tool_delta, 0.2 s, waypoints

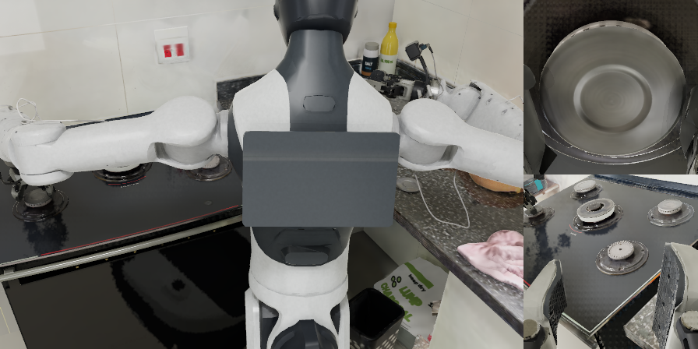R 280 540 1264, -93 -7 37, 35 19 92, 48. L -627 843 1183, -2 96 27, 100 1 5, 70. Camera 856, 0 55 84, 100 0 0

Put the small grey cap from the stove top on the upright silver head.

R500500500500500500501 L500500500500500500515
